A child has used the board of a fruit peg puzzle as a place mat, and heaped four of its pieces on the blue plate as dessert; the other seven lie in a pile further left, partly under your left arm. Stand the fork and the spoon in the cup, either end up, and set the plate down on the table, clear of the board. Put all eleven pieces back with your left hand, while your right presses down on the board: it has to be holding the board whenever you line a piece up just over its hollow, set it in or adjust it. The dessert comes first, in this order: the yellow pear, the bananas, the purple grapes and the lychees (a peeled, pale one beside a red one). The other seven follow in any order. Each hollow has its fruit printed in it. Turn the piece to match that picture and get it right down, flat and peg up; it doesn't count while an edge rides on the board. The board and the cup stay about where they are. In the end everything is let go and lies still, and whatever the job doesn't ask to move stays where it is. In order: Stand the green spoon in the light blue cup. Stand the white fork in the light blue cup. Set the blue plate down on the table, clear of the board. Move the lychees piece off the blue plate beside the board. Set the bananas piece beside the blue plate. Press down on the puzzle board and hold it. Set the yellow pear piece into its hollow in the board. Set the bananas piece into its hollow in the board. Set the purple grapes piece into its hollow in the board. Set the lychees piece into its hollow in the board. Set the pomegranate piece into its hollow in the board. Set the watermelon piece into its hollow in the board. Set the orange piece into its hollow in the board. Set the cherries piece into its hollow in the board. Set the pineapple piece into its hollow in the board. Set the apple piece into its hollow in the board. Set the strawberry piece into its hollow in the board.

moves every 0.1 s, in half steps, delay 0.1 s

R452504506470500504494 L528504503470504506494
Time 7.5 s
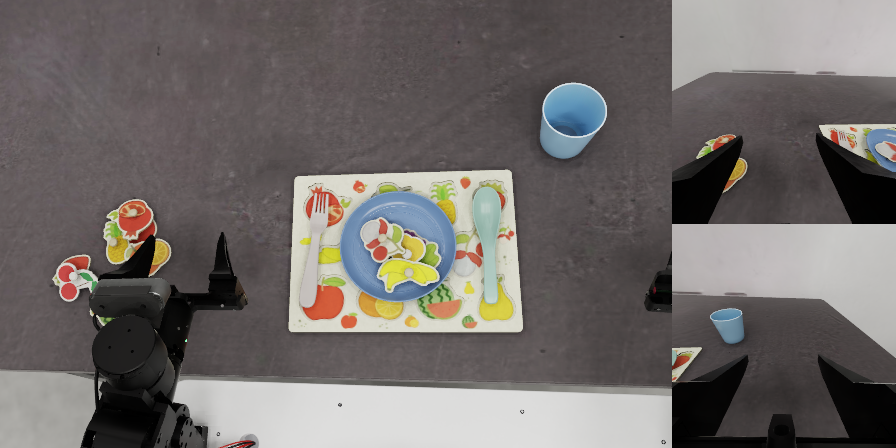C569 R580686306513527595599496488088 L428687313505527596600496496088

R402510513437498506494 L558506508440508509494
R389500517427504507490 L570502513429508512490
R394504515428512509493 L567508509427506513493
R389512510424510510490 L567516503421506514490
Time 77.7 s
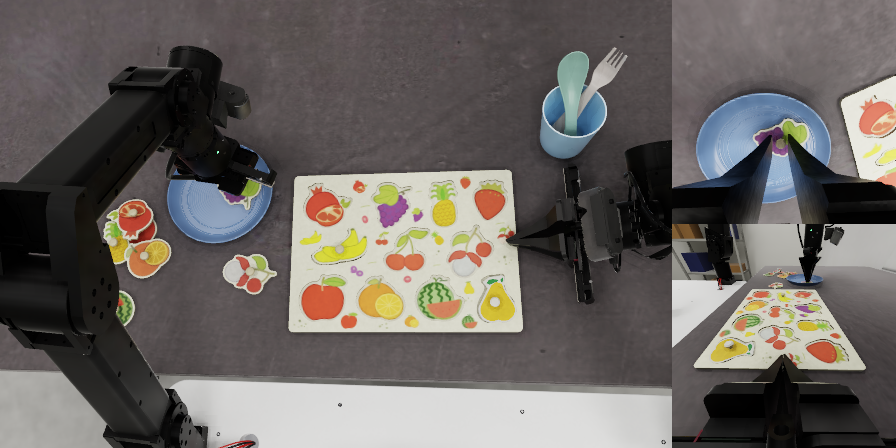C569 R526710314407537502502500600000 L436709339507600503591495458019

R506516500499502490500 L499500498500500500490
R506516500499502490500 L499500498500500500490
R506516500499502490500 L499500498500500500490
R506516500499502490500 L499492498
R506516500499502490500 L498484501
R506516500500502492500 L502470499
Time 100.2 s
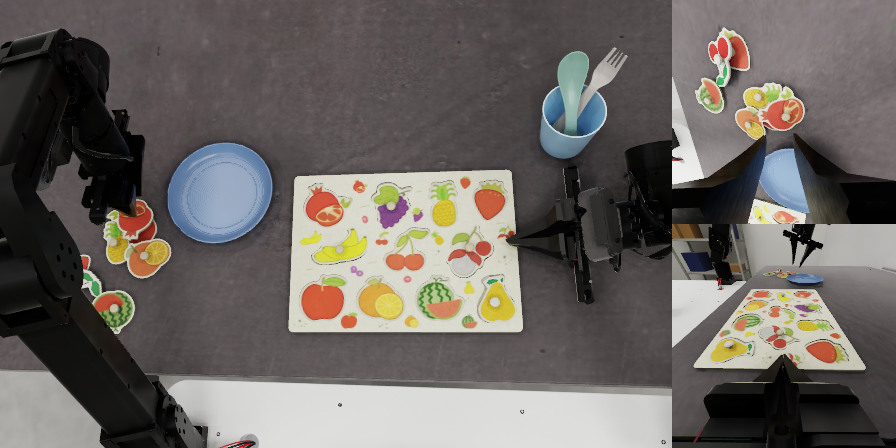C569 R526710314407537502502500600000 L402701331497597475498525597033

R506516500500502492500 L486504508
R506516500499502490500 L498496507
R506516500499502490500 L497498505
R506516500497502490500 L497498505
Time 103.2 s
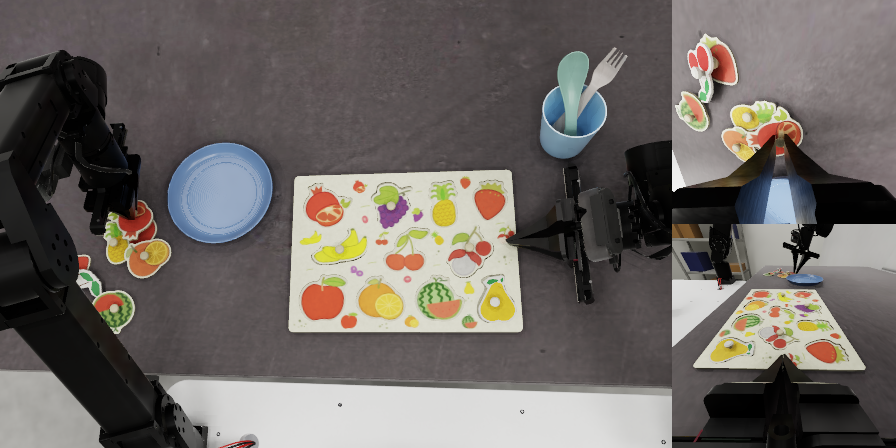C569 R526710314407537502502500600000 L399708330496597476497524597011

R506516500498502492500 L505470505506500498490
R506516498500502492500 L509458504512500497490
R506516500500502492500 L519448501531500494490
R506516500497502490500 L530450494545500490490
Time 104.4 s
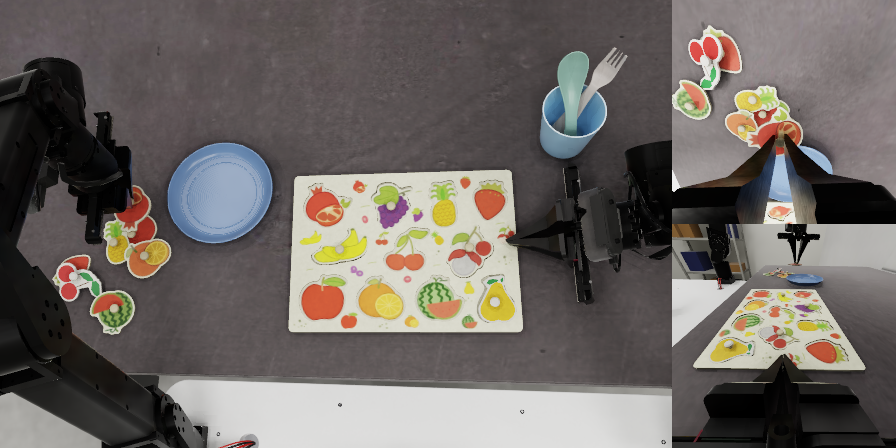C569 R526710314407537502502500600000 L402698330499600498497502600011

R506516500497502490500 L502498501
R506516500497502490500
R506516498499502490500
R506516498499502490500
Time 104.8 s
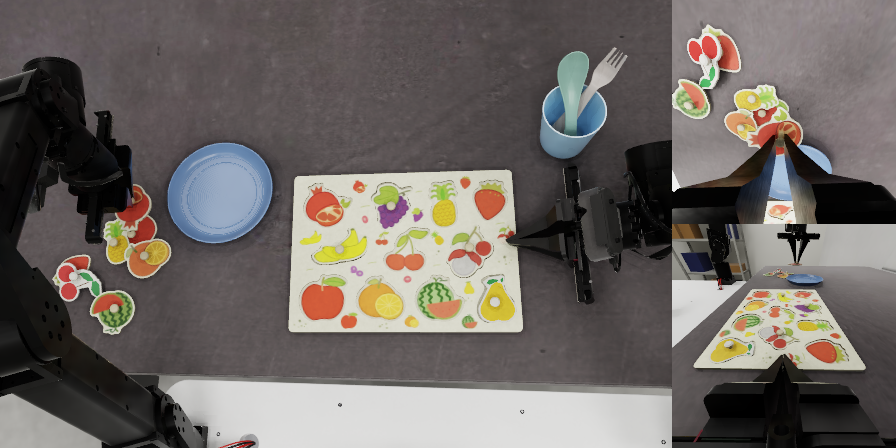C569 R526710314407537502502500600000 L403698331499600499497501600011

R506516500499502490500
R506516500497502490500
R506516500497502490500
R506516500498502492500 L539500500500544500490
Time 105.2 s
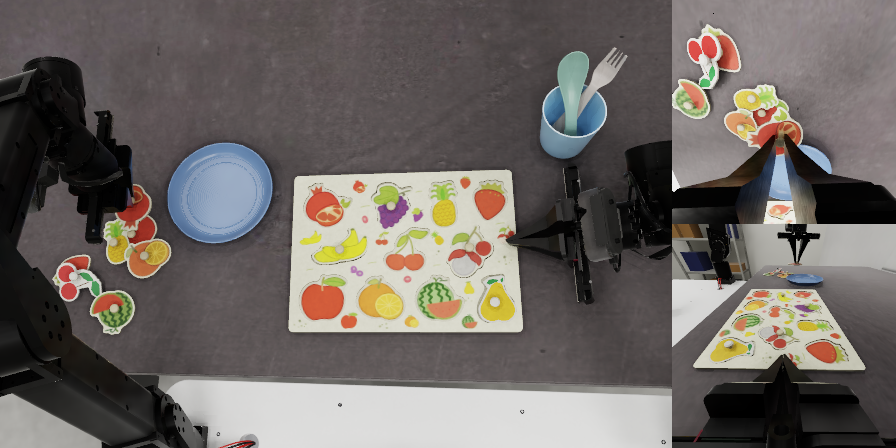C569 R526710314407537502502500600000 L403698331500600499497501600011

R506516498498502492500 L576500499500590500490
R506516500500502492500 L590502497500616500490
R506516500499502490500 L580504496500620500490
R506516500499502490500 L575504495500622500490
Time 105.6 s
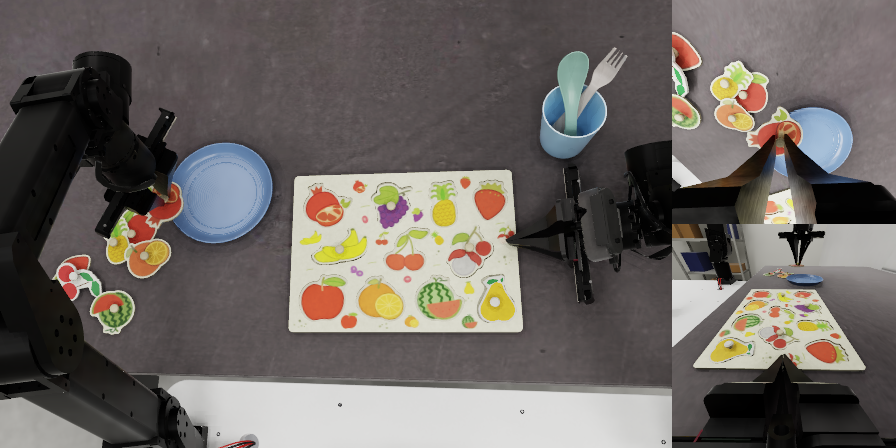C569 R526710314407537502502500600000 L416698331499600500550500587011

R506516500497502490500 L576502497500622500490
R506516500497502490500 L576502497500622500490
R506516500499502490500 L576502497500622500490
R506516500500502492500 L578502498500624500490
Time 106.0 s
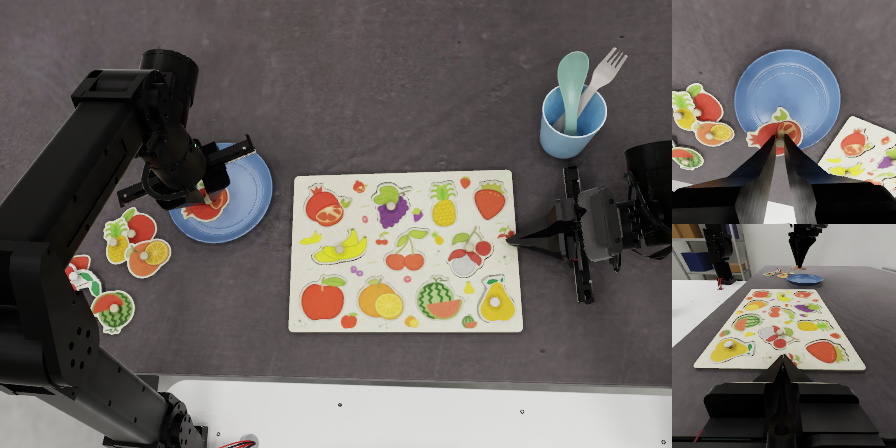C569 R526710314407537502502500600000 L432698330500600500596500527011

R506516500500502492500 L579500500500624500490
R506516500500502492500 L579502500500622500490
R506516500499502490500 L578502498500622500490
R506516500497502490500 L582510497500614500490
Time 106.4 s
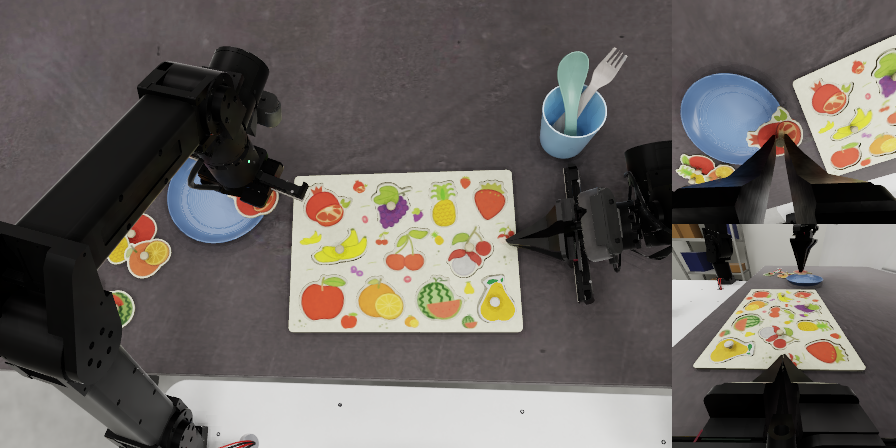C569 R526710314407537502502500600000 L448698330500600501587500450011

R506516500497502490500 L588518496500606500490
R506516500499502490500 L578530498499582498490
R506516500500502492500 L566536501499560498490
R506516500500502492500 L536532503499532498490
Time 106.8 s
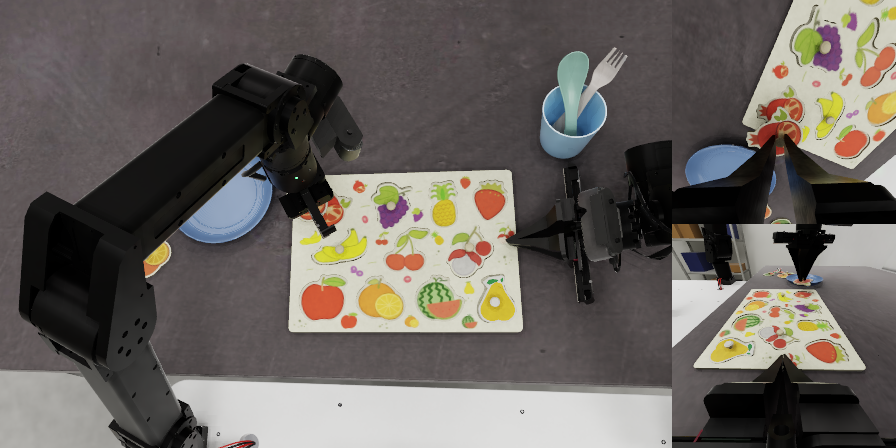C569 R526710314407537502502500600000 L462701329499600500546501411011

R506516500500502492500 L517528502499512498490
R506516500499502490500 L502516501
R506516500499502490500 L502510499
R506516500497502490500
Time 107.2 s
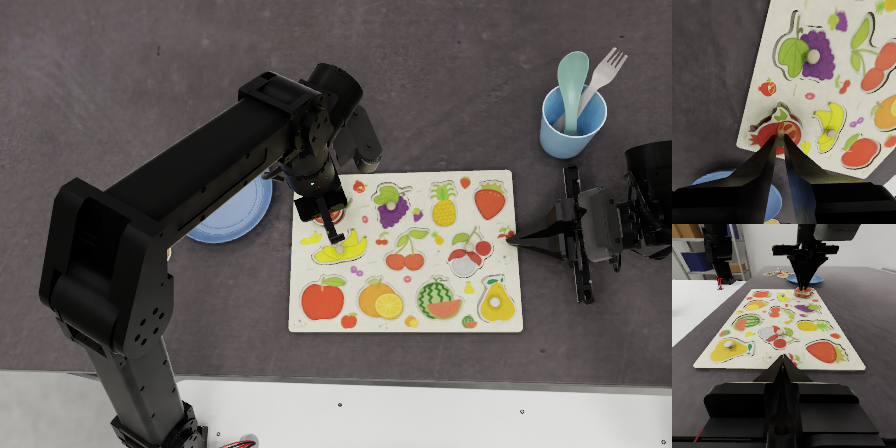C569 R526710314407537502502500600000 L466706329500600501533501406011

R506516500497502490500
R506516498499502490500
R506516498500502492500
R506516500498502492500
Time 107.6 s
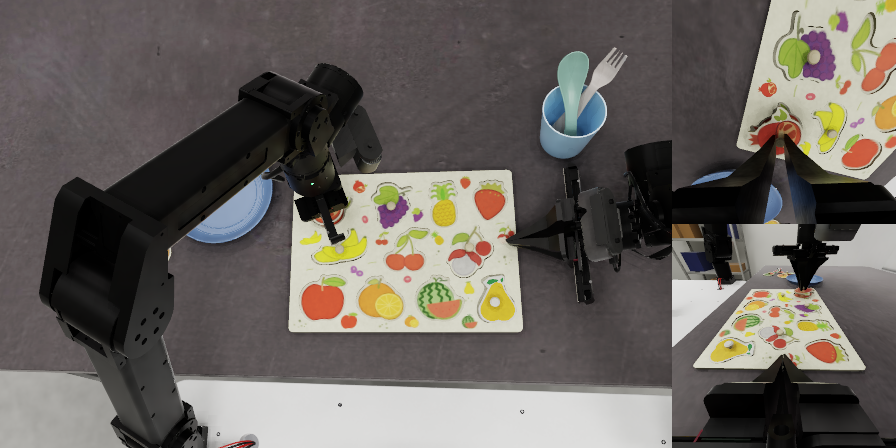C569 R526710314407537502502500600000 L466706329500600501533501406011

R506516500497502490500
R506516500497502490500
R506516500497502490500
R506516498499502490500
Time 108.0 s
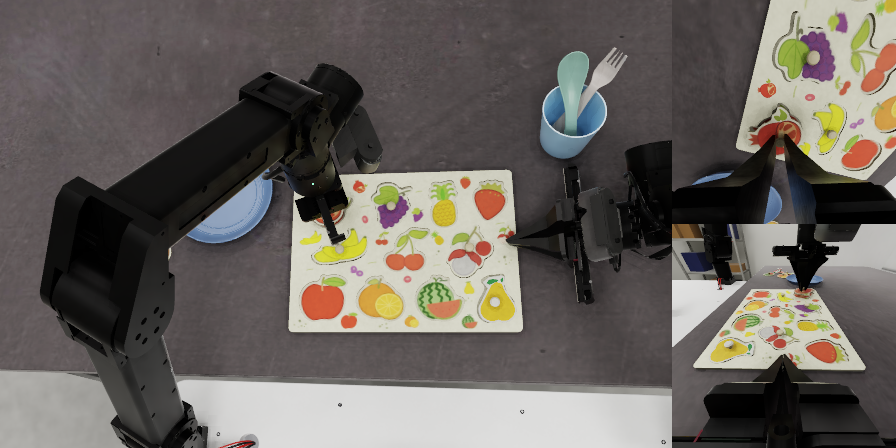C569 R526710314407537502502500600000 L466707329500600500533500406011

R506516498500502492500
R506516500500502492500
R506516500497502490500
R506516500497502490500
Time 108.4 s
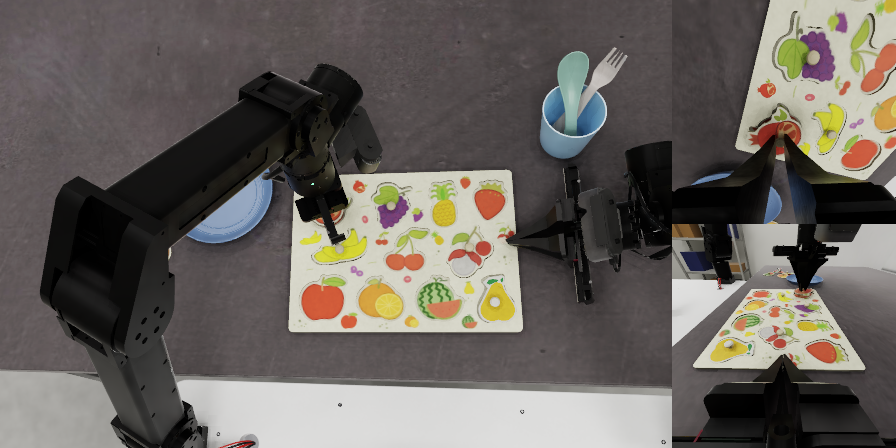C569 R526710314407537502502500600000 L466707329500600500533500406011

R506516500497502490500 L502502499
R506516500498502492500 L504504499
R506516500498502492500 L504506499
R506516498500502492500 L504506499
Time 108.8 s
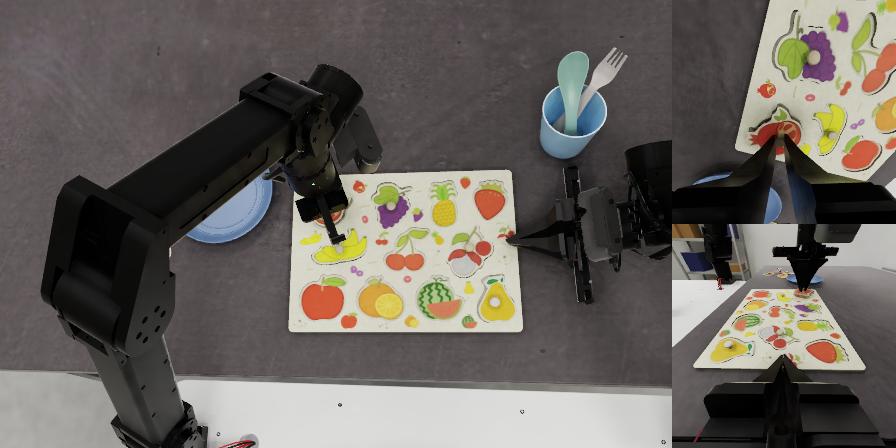C569 R526710314407537502502500600000 L466707329500600500533500406011

R506516498499502490500 L504506499
R506516500499502490500 L504508499
R506516500497502490500 L504508499
R506516500497502490500 L502506499
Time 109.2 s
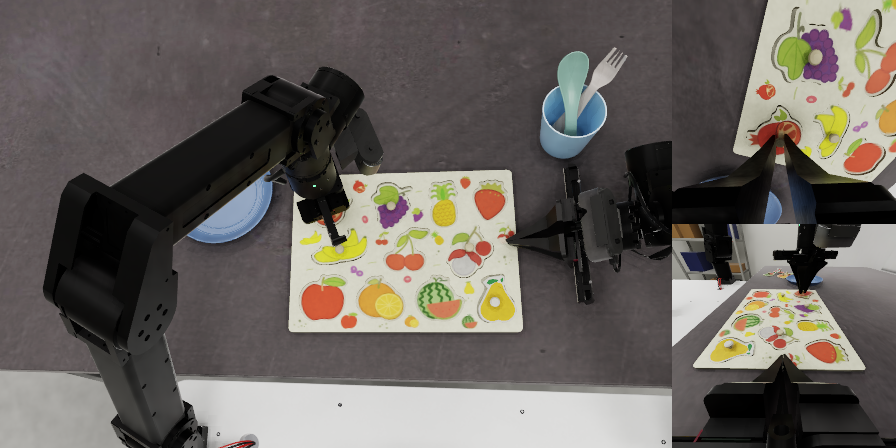C569 R526710314407537502502500600000 L467709329500600500533500406011

R506516498497502490500
R506516500497502490500
R506516500497502490500
R506516498499502490500
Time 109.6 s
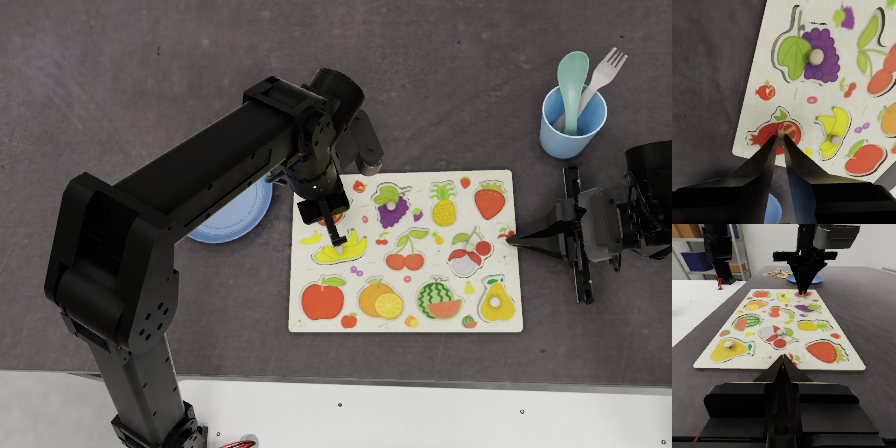C569 R526710314407537502502500600000 L467709329500600500533500406011

R506516498500502492500
R506516500500502492500
R506516500497502490500
R506516500497502490500
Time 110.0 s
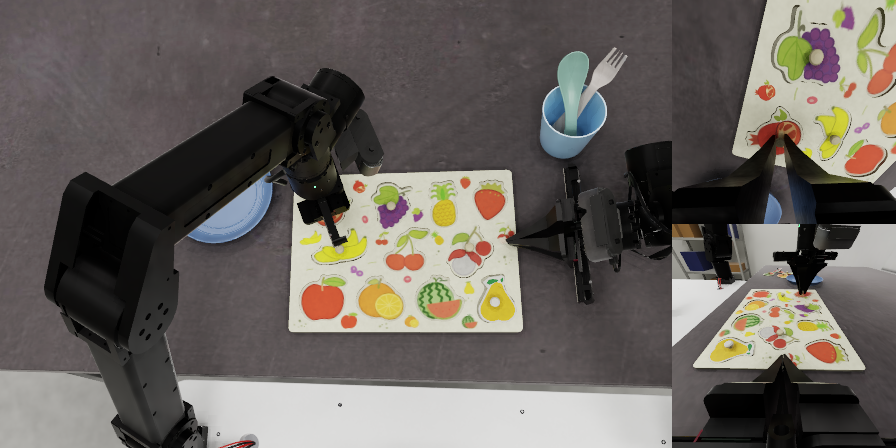C569 R526710314407537502503500600000 L467709329500600500533500406011

R506516500497502490500
R506516500498502492500
R506516500498502492500
R506516500500502492500
R506516500499502490500
R506516500499502490500
R506516500499502490500 L500502500500502500514
R506516500499502490500 L500500500500502500505
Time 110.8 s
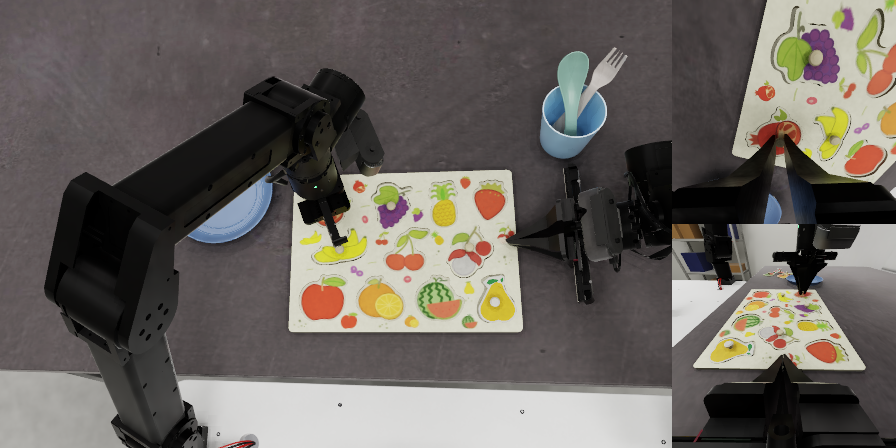C569 R526710314407537502503500600000 L467709329500600500533500406012

R506516500499502490500
R506516500499502490500
R506516500499502490500
R506516500499502490500
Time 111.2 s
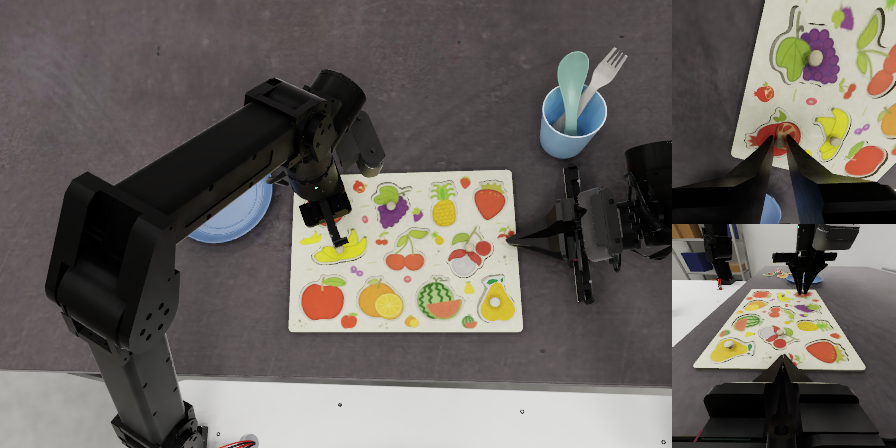C569 R526710314407537502503500600000 L467709329500600500533500406016

R506516500499502490500
R506516500499502490500 L500498500500500500504
R506516500499502490500 L500498500
R506516500499502490500 L500490500500500500506
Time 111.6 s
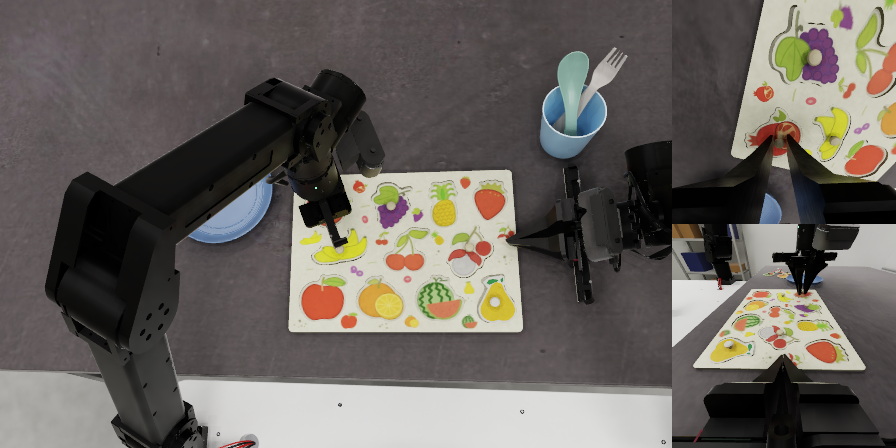C569 R526710314407537502503500600000 L467709329500600500533500405018

R506516500499502490500 L501482502
R506516500499502490500 L488454495502492499500
R506516500497502490500 L476434488500486500500
R506516500497502490500 L437436473501454502500
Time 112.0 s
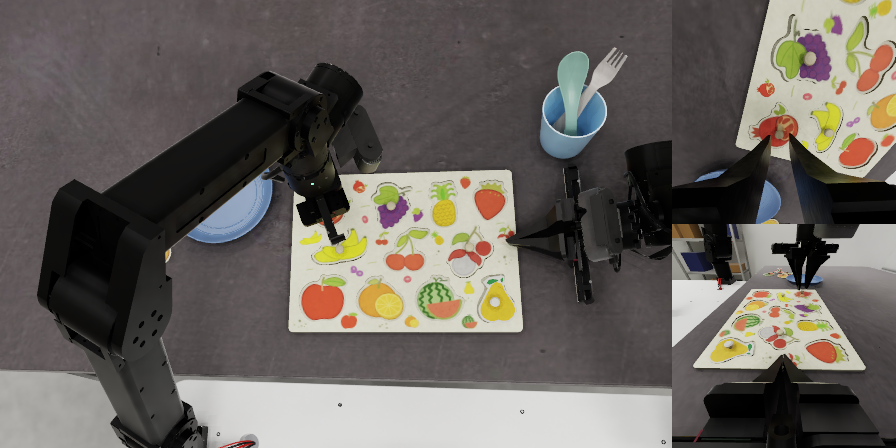C569 R526710314407537502503500600000 L466704328501600501534501406022

R506516498499502490500 L406454456501426502500
R506516500500502492500 L384480445501404504509
R506516500500502492500 L381496446503396503509
R506516500498502492500 L379502449505388505508
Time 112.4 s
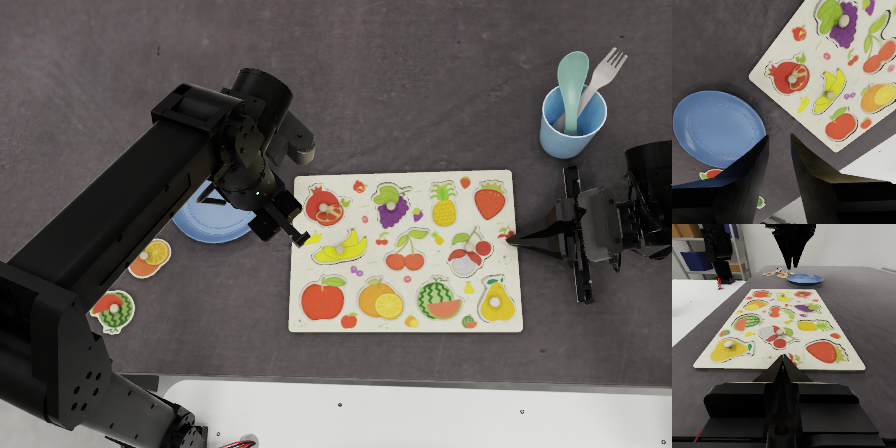C569 R526710314407537502503500600000 L448695320500600502573501431028

R506516500498502492500 L383500454507384504500
R506516500497502490500 L385500456507382502500
R506516500499502490500 L387502455507380502500
R506516500499502490500 L388502453507380502500
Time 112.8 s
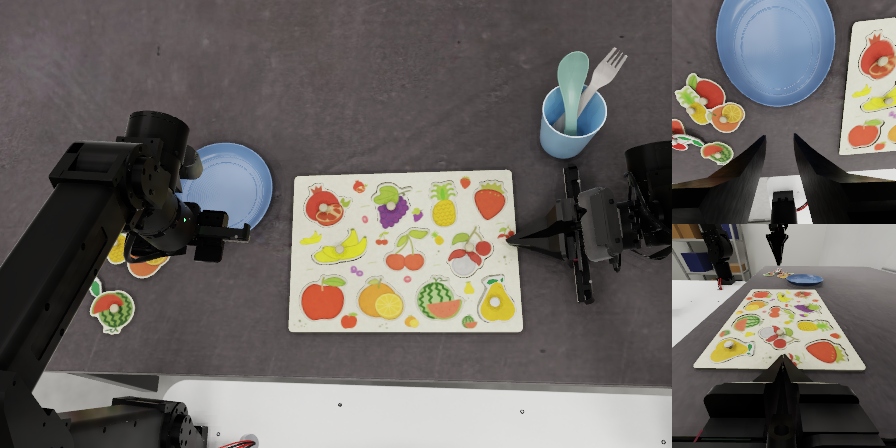C569 R526710314407537502503500600000 L426695310498600504600502499033

R506516500499502490500 L390504452507380502500
R506516500499502490500 L400516456507394502500
R506516500499502490500 L407530460504408501500
R506516500499502490500 L424538470504430501500
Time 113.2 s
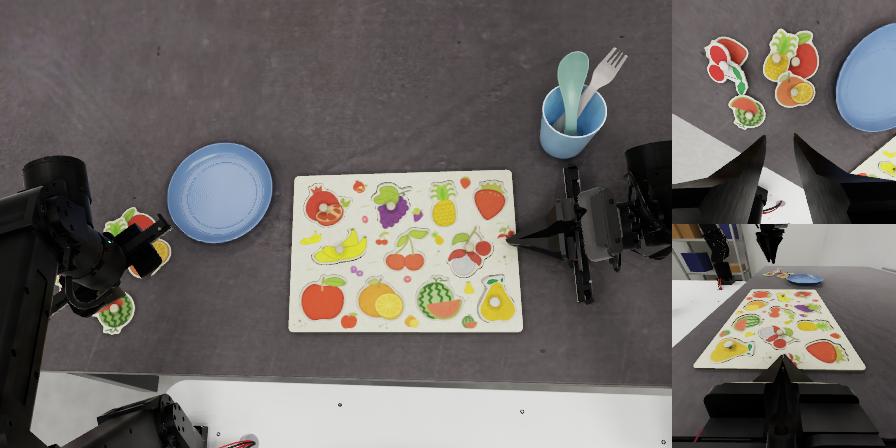C569 R526710314407537502503500600000 L406697301496600504575500566033

R506516500499502490500 L441540478505446503500
R506516500499502490500 L466526490505470503500
R506516500499502490500 L484510500503488503500
R506516498499502490500 L493500504
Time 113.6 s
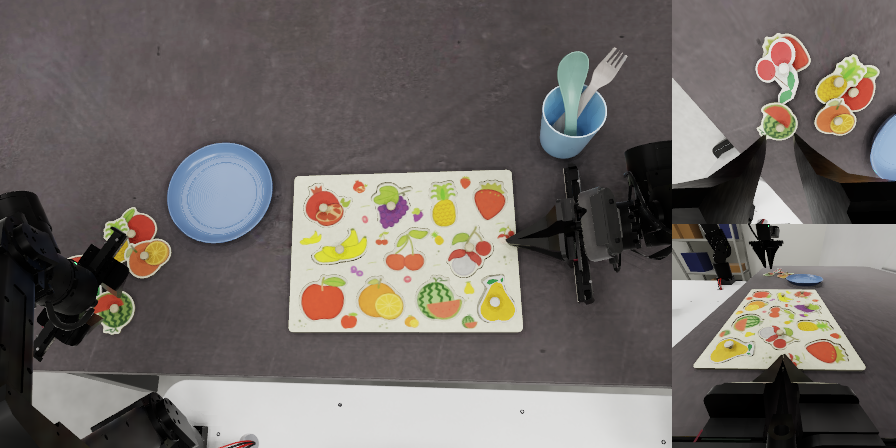C569 R526710314407537502503500600000 L397703297495600505553499585033

R506516500499502490500 L494500500
R506516500498502492500 L494500500
R506516500498502492500 L494500500
R506516500498502492500 L496500499
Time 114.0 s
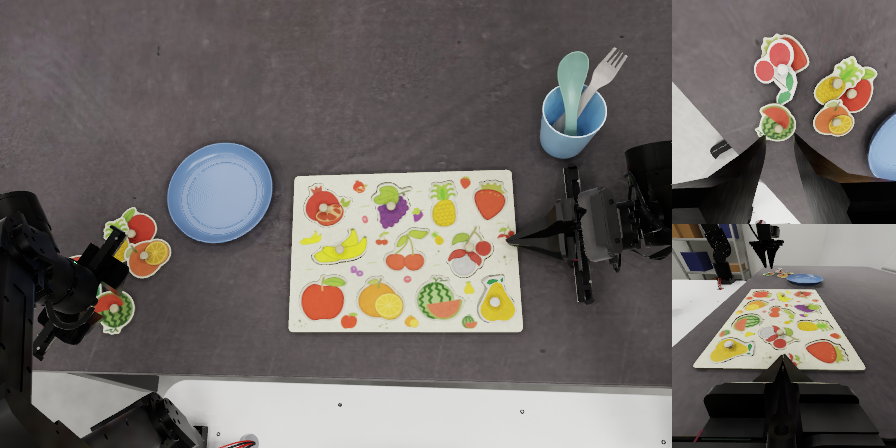C569 R526710314407537502503500600000 L397703297496600505553498585033

R506516500499502490500 L496500499
R506516500499502490500
R506516500499502490500
R506516500499502490500
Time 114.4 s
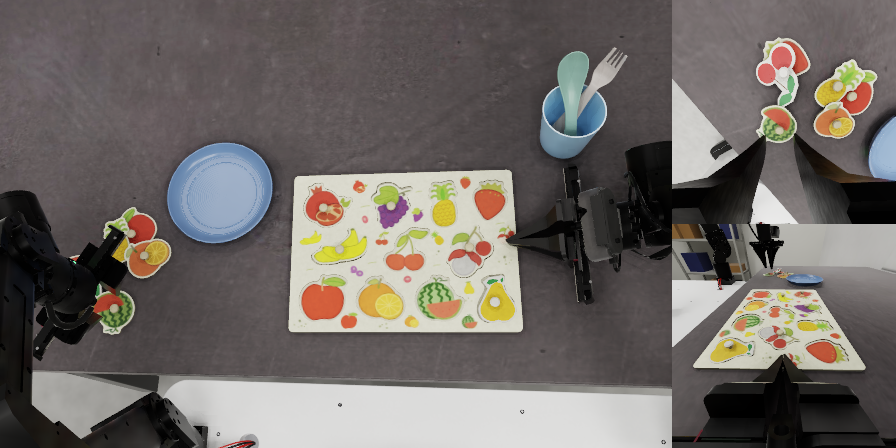C569 R526710314407537502503500600000 L396703297494600505552498585033

R506516500499502490500
R506516500499502490500
R506516500499502490500 L500514500498500501489
R506516500499502490500 L498526501498500499489
R506516500499502490500 L497528503498500501492
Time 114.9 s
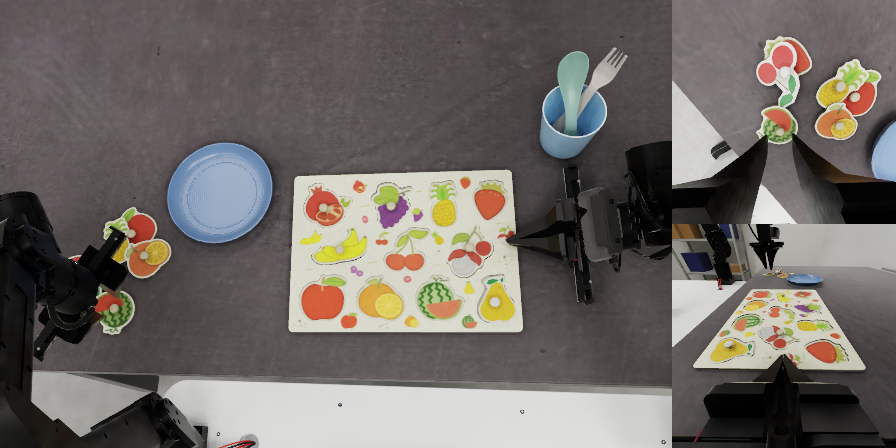C569 R526710314407537502503500600000 L396704297494600505552499585029

R506516500499502490500 L497524505
R506516500499502490500 L497518503
R506516500497502490500 L499512502
R506516500499502490500 L499506502
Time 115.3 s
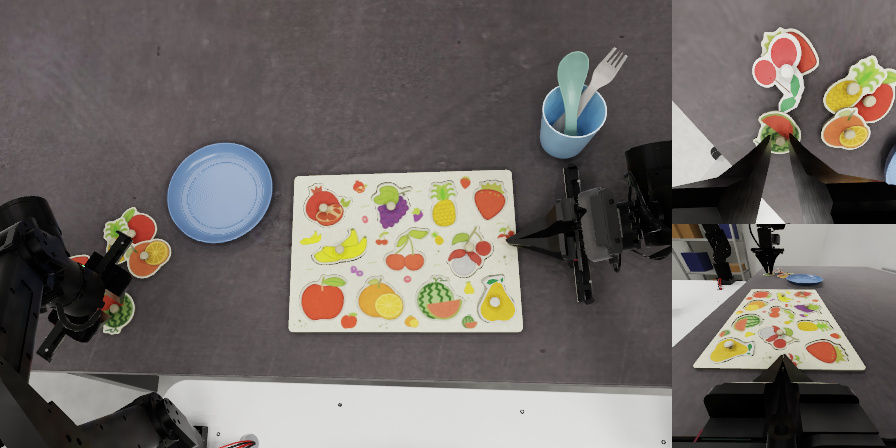C569 R526710314407537502503500600000 L396709297494600504552500586022

R506516498499502490500
R506516500499502490500
R506516500497502490500
R506516500498502492500
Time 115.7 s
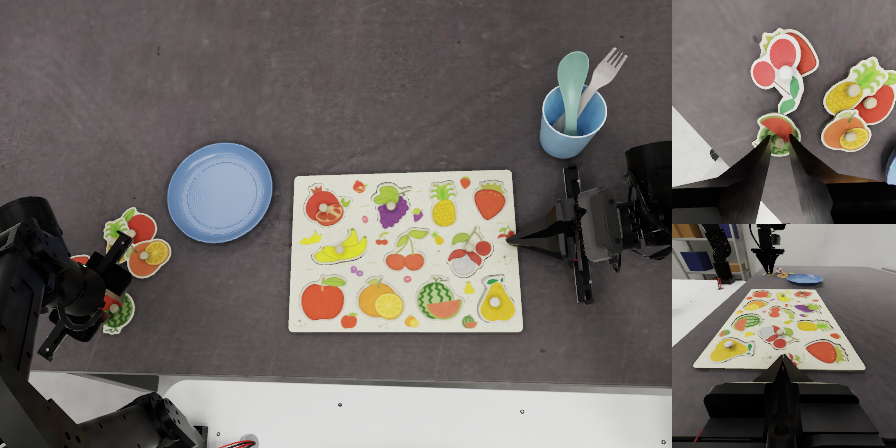C569 R526710314407537502503500600000 L396710298494600504552500586022

R506516500498502492500 L500500500499500498478
R506516500500502492500 L500500500499500498478
R506516500499502490500 L500500500500500500490
R506516500499502490500 L500500500500500500490
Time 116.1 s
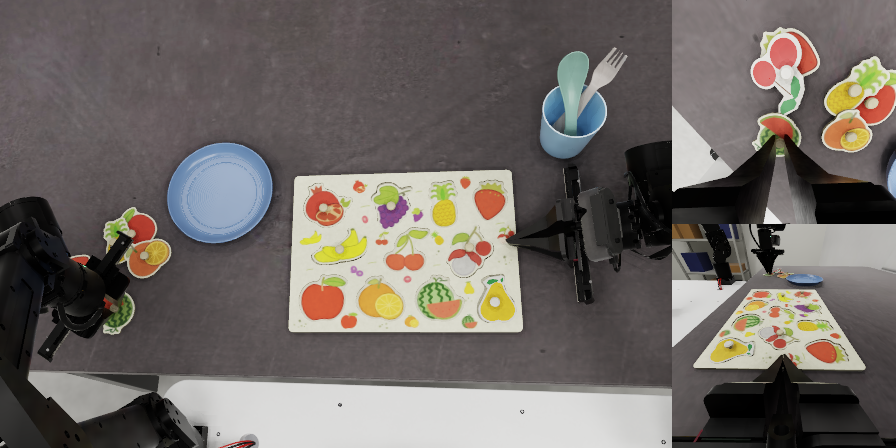C569 R526710314407537502503500600000 L396710297494600504552500586011

R506516500499502490500 L500500500500500500490
R506516500499502490500 L502490499
R506516500499502490500 L502480499
R506516500499502490500 L506464498499500498490
R506516500499502490500 L510456499497500497490
R506516498499502490500 L520448499494500491490
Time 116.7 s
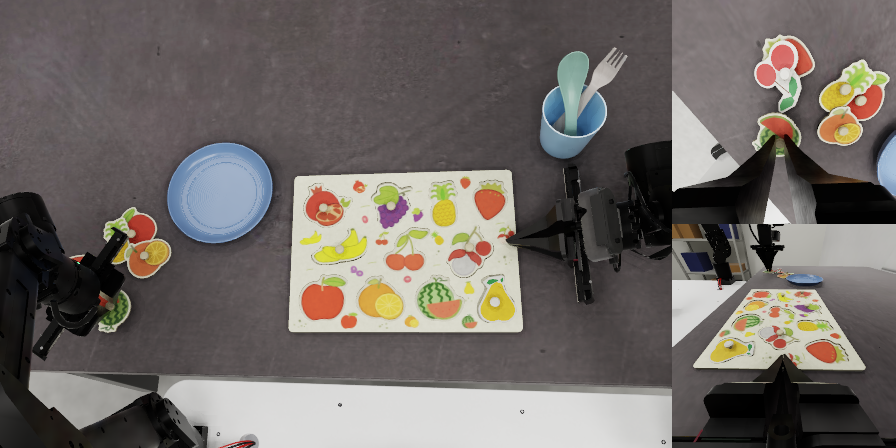C569 R526710314407537502503500600000 L396705298494600504552500586011

R506516500499502490500 L526446497493500487490
R506516500497502490500 L522466496496500491490
R506516500498502492500 L513488495497500495490
R506516498498502492500 L507498496
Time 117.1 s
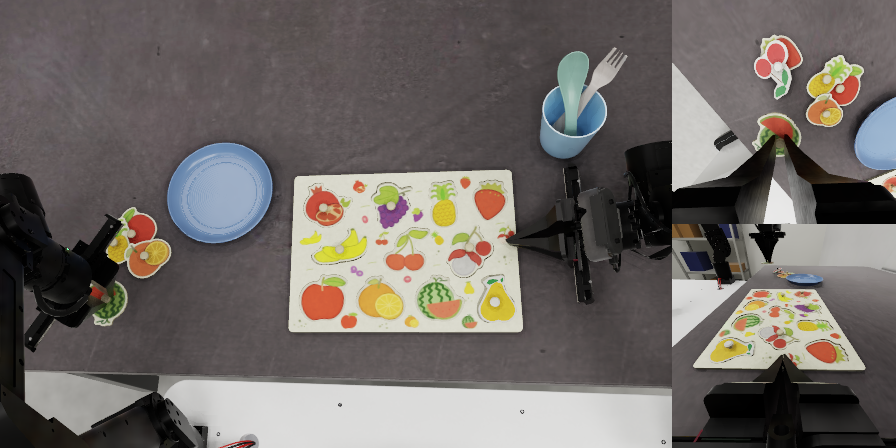C569 R526710314407537502503500600000 L399698298498600501552500585011

R506516500500502492500
R506516500500502492500
R506516500497502490500
R506516500497502490500
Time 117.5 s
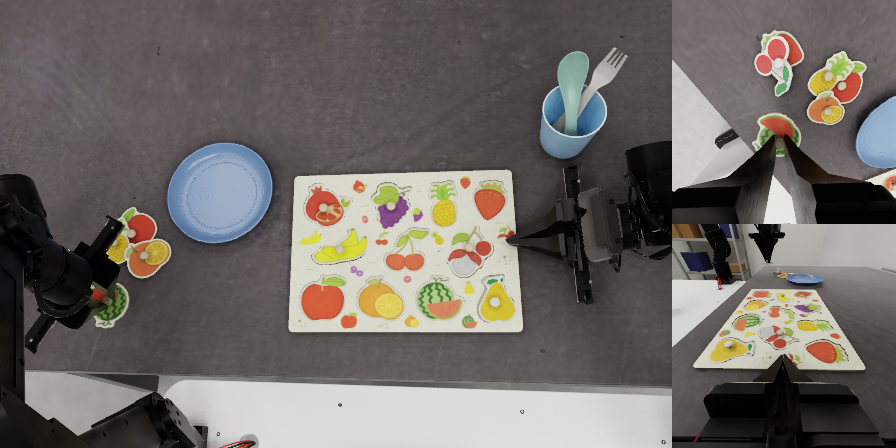C569 R526710314407537502503500600000 L399698297499600500552500585011

R506516500497502490500
R506516500499502490500
R506516498499502490500
R506516500500502492500
R506516500498502492500
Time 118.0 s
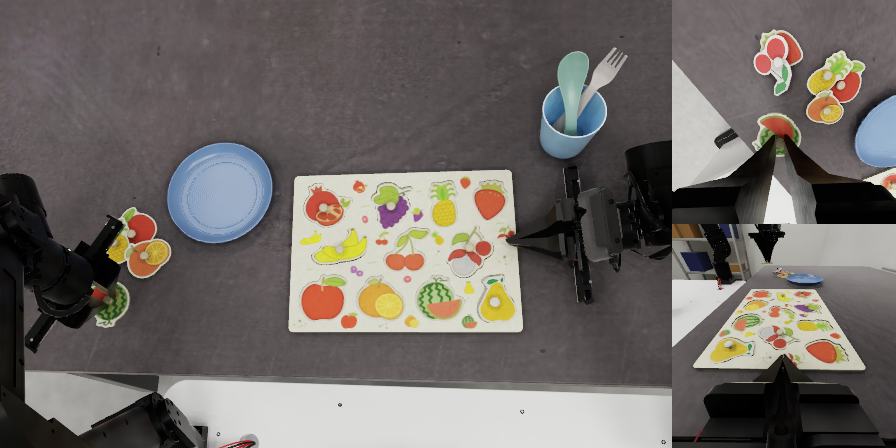C569 R526710314407537502503500600000 L399697297499600500552500585011

R506516500498502492500
R506516498497502490500
R506516500499502490500
R506516500499502490500
R506516500499502490500 L544500501500544500490
R506516500499502490500 L589500500500588500490
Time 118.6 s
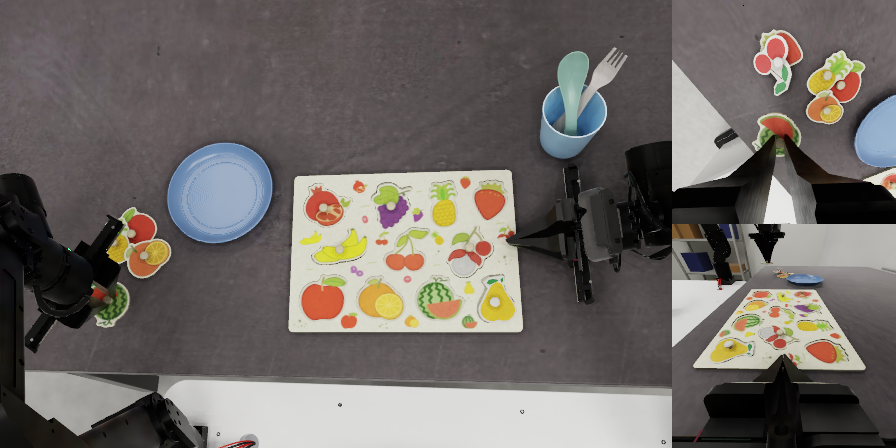C569 R526710314407537502503500600000 L401697298499600501555500583011

R506516500499502490500 L606504495498612501490
R506516500499502490500 L601504492498616501490
R506516500497502490500 L595504494498618501490
R506516500499502490500 L594504496498618501490
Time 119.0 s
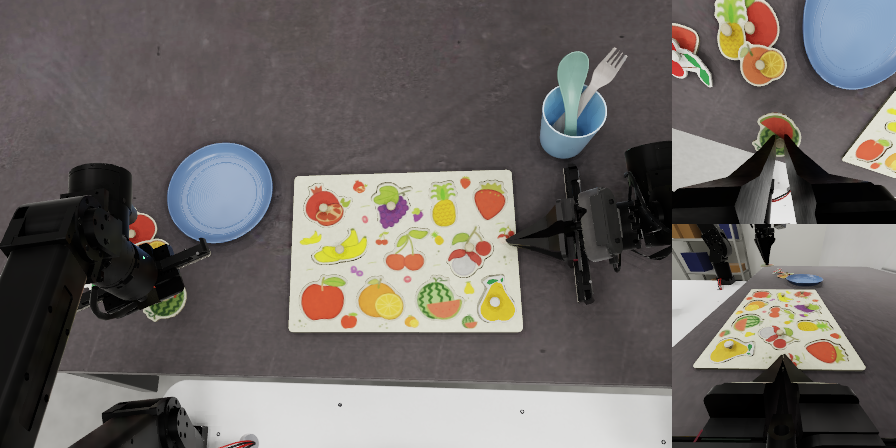C569 R526710314407537502503500600000 L421697298500600501596500528011

R506516498499502490500 L596504496500618500490
R506516500499502490500 L597504498500618500490
R506516500498502492500 L600502503502618499490
R506516498498502492500 L604502504502618499490
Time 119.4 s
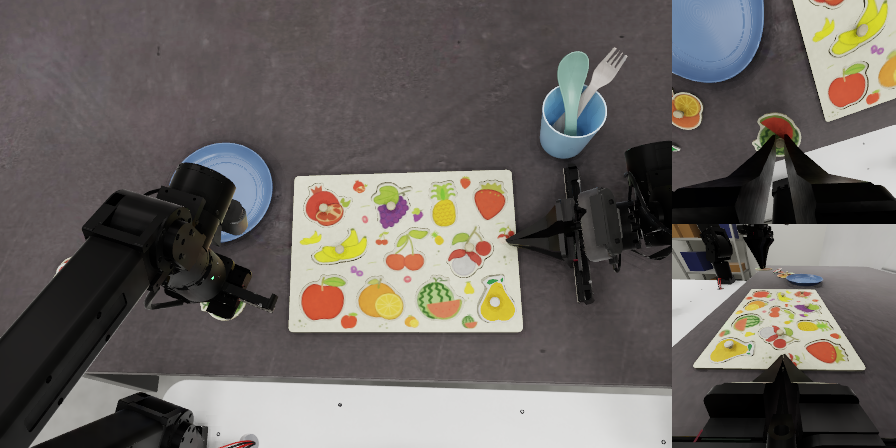C569 R526710314407537502503500600000 L440698296500600500588500453011

R506516500498502492500 L615500503502614499490
R506516500499502490500 L622502501502612499490
R506516500499502490500 L626502500502610499490
R506516500497502490500 L626502500502610499490
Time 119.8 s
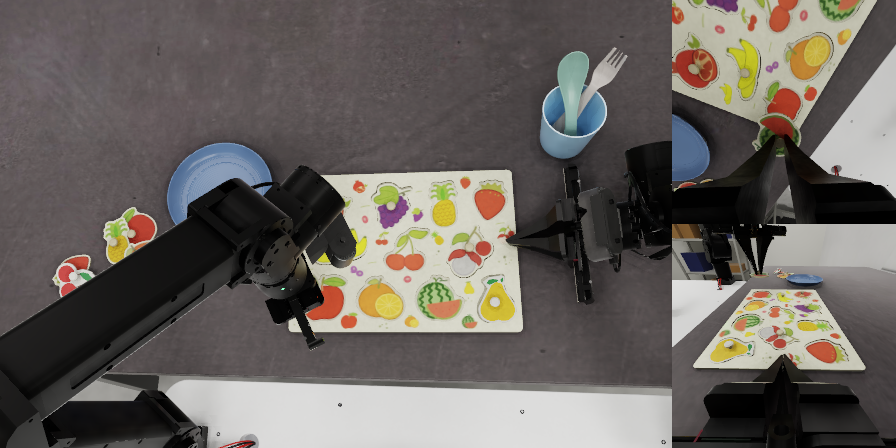C569 R526710314407537502503500600000 L460698296500600500542500409011

R506516500497502490500 L624502501502608499490
R506516498499502490500 L622504501502606499490
R506516500500502492500 L610514500500592500490
R506516500499502490500 L598522497499578502490
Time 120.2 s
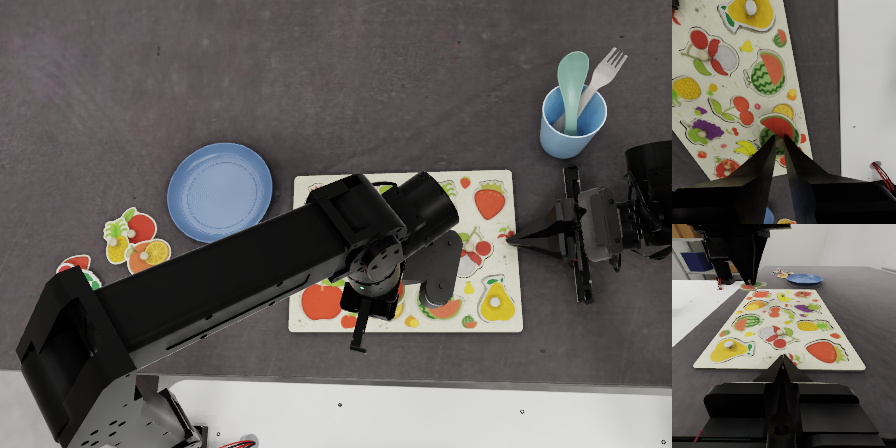C569 R526710314407537502503500600000 L488698297501600502468502405011

R506516500497502490500 L576532497499558502490
R506516500497502490500 L559538497498544501490
R506516498498502492500 L531536498498524501490
R506516500500502492500 L512532499500510500490
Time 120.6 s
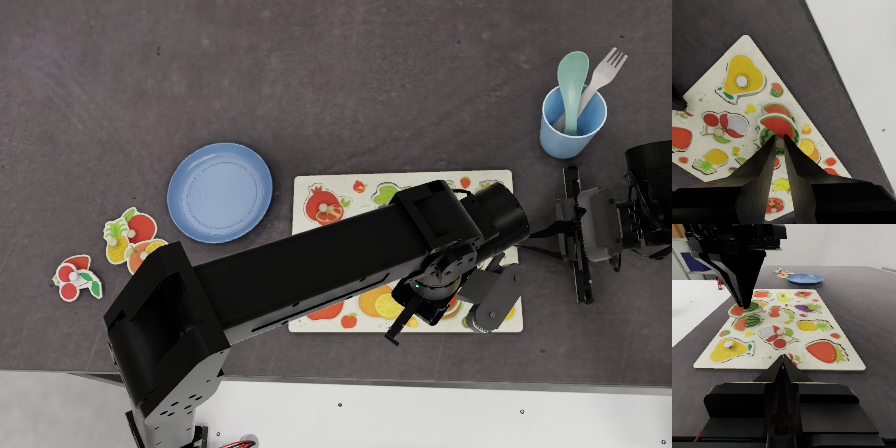C569 R526710314407537502503500600000 L502704296501600501438501422011

R506516500500502492500 L502520499
R506516500499502490500 L499512498
R506516500497502490500 L499508498
R506516500497502490500 L497508497
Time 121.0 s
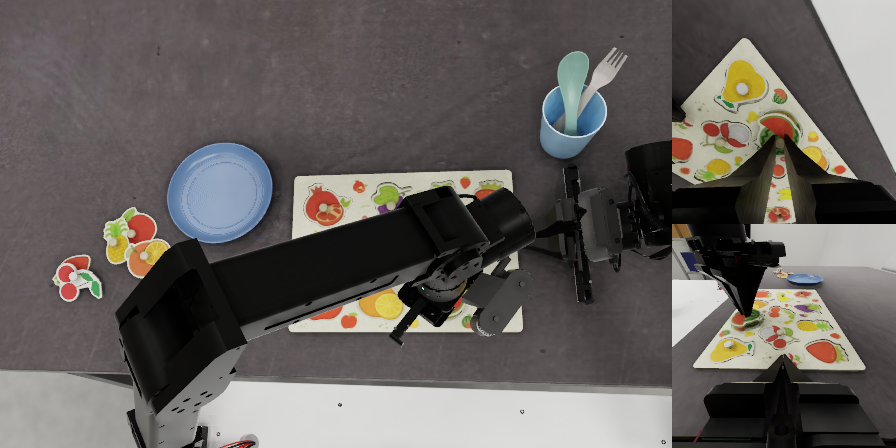C569 R526710314407537502503500600000 L503706297501600502436502423011

R506516498498502492500 L497506497
R506516500500502492500 L497506497
R506516500500502492500 L499506498
R506516500499502490500 L499504498
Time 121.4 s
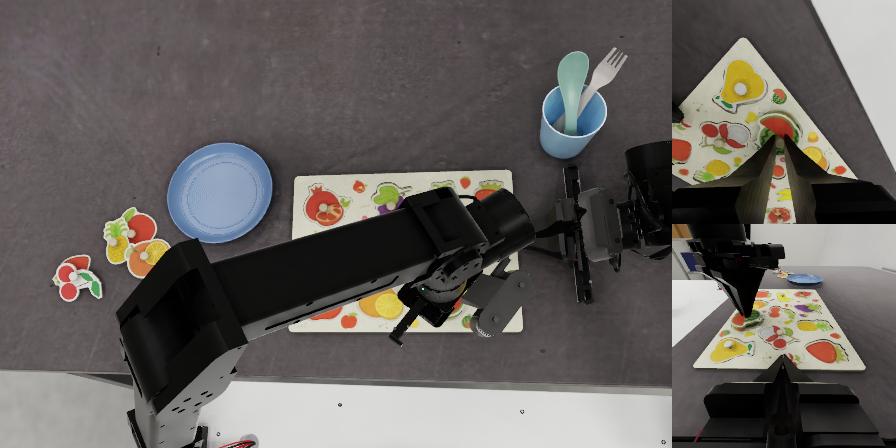C569 R526710314407537502503500600000 L503707297501600502436502423011

R506516500499502490500
R506516500497502490500
R506516500497502490500
R506516498499502490500
R506516500500502492500
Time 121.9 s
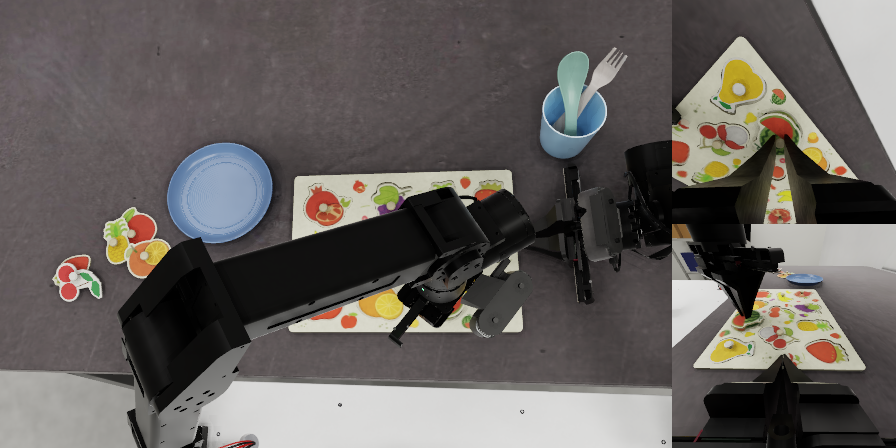C569 R526710314407537502503500600000 L503707297500600502436501424011

R506516500500502492500 L499504496
R506516500498502492500 L496508493498502501490
R506516500498502492500 L498506494
R506516500497502490500 L501504498
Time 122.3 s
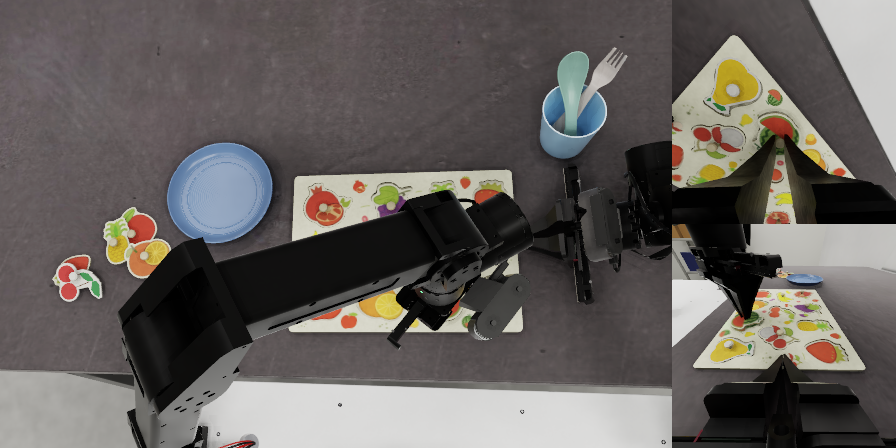C569 R526710314407537502503500600000 L502708296500600501435500424011

R506516500499502490500 L502506499
R506516500499502490500 L502508499
R506516500499502490500 L502508499
R506516500499502490500 L502506499
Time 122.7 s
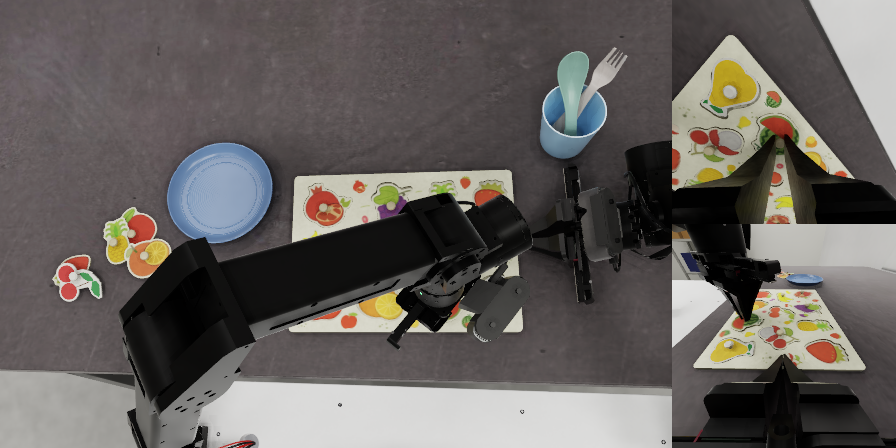C569 R526710314407537502503500600000 L502709296500600501435501424011

R506516500499502490500 L502506499
R506516500499502490500 L502506499
R506516500499502490500 L502506499
R506516500499502490500 L502506499
R506516500499502490500 L502506499
R506516500499502490500 L502504499
R506516500499502490500 L502504499
R506516500499502490500 L502504501
R506516500499502490500 L502504501
R506516500499502490500 L502504499
R506516500499502490500 L502504501
R506516500499502490500 L502504499
R506516500499502490500
R506516500500502492500 L502498501
R506516500500502492500 L502492499
R506516500499502490500 L501490502
R506516500497502490500 L501488504
R506516500497502490500 L501490504
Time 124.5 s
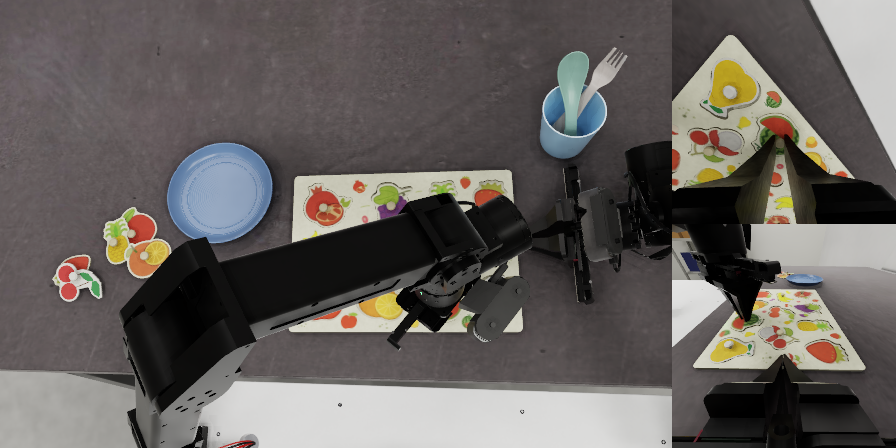C569 R526710314407537502503500600000 L502709296500600501435501424011

R506516498497502490500 L499492502
R506516500500502492500 L499496502
R506516500500502492500 L499498502
R506516500500502492500 L499500502
